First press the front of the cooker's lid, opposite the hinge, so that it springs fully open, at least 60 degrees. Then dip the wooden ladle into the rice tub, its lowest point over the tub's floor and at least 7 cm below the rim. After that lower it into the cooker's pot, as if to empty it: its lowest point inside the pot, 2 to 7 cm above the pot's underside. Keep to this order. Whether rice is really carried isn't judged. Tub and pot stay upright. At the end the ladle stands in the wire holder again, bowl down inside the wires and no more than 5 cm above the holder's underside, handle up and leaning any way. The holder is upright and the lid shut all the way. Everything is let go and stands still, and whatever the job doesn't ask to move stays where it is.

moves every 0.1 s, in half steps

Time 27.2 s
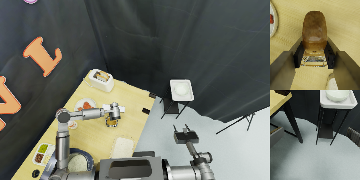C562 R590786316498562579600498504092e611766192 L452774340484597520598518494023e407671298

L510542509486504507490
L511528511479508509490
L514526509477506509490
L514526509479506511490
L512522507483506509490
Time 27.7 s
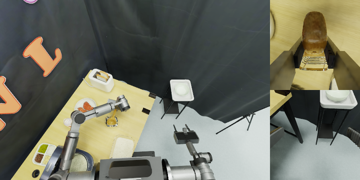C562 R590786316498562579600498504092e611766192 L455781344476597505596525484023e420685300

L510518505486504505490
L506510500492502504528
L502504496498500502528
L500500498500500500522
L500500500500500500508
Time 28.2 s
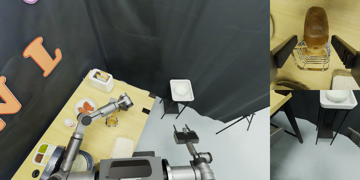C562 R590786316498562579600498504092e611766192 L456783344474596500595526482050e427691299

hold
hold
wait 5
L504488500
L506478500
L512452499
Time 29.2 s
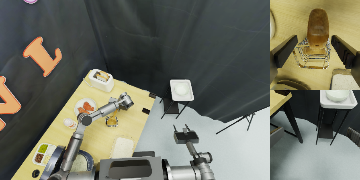C562 R590786316498562579600498504092e611766192 L456779345473596500595526482051e426689299

L518430499
L495416484500500498478
L470412466500500498478
L458420470502500500468
L456436467502500500477
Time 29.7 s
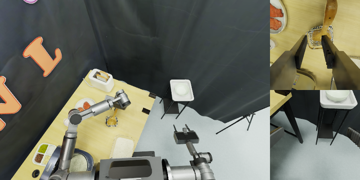C562 R590786316498562579600498504092e611766192 L451758338474596500595526481017e418674297

L467456478500500500479
L481474489500500500488
L492490494
hold
hold
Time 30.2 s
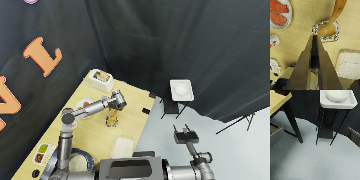C562 R590786316498562579600498504092e611766192 L448754335473596500595526481000e411668296

hold
L482494497498500502500e492494500
L435480488493498510500e468480496
L375464473485498515500e439464489
L329448448475496519500e407452479
L302436417467492518500e388448466
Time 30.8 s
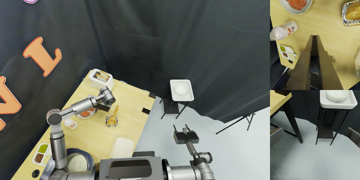C562 R590786316498562579600498504092e611766192 L418745326462591485591534478000e396660292

L298432383459492512500e373448449
L314432351452494503500e367454436
L341436331446494495500e372468427
L376442325445496487500e380484423
L409452335449498479500e392496424
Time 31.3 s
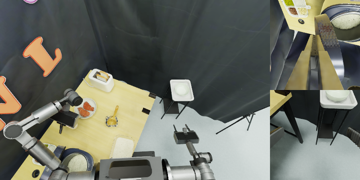C562 R590786316498562579600498504092e611766192 L374728283465574443593518467000e364652275

L438462358457500478500e412506433
L460472396469502480500e437510448
L479484441483502487500e464506470
L493494480494500496500e489502489
hold
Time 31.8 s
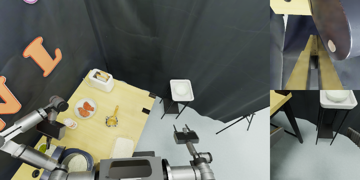C562 R590786316498562579600498504092e611766192 L366723263473565429594500465000e351653265

hold
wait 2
L512504495
L525508491
L543516482
L557520475500498498500
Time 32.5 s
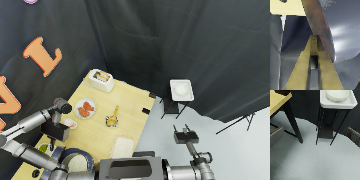C562 R590786316498562579600498504092e611766192 L373725260474565428594500465000e354651266

L564522466500494498500
L569526456502492500500
L567530454504492500500
L565536454504492498500
L561544455502492498500
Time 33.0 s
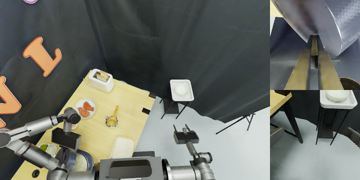C562 R590786316498562579600498504092e611766192 L392734249480567429596500473000e360648268

L557550455502492498500
L550556457502492498500e508520531
L546562459502492500500e506530538
L540568460502492500500
L536570462504492498500
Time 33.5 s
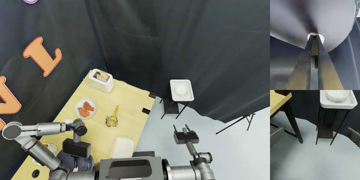C562 R590786316498562579600498504092e611766192 L405751237486569429598499481000e364653277

L528570466504492498500
L520568469502492500500e500554542
L513556475e492558538
L509546480500496498500
L505530490
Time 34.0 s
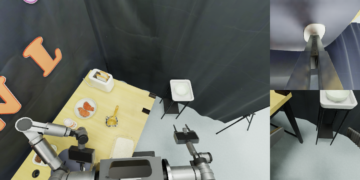C562 R590786316498562579600498504092e611766192 L409766231491571430599499486000e366663285

L500514498
L500508500
L500506500
Le492516504
Le490514503
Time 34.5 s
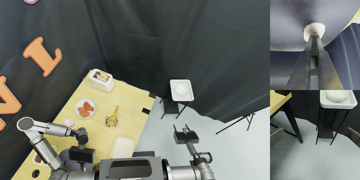C562 R590786316498562579600498504092e611766192 L410768231491571430599499487000e365665286

hold
hold
hold
L498490500
L496478502
L490458503500502500514
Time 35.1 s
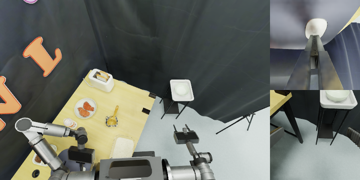C562 R590786316498562579600498504092e611766192 L409764231491570430599500486003e363664284

L486440505500500500512
L480434507502498500540e449484449
L473434509502500500540e443492447
L482452507500500500540
L490470505500500500534
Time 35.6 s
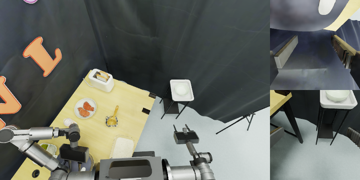C562 R590786316498562579600498504092e611766192 L403749232490571430599500486056e353660273

L494486504500500500520
L498498500500500500507e492508500
Le494510502
hold
hold
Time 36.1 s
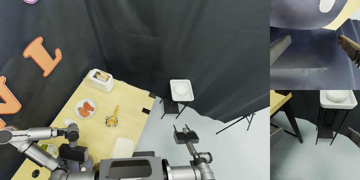C562 R590786316498562579600498504092e611766192 L403748232490571430599500486070e352660272

hold
hold
hold
hold
hold
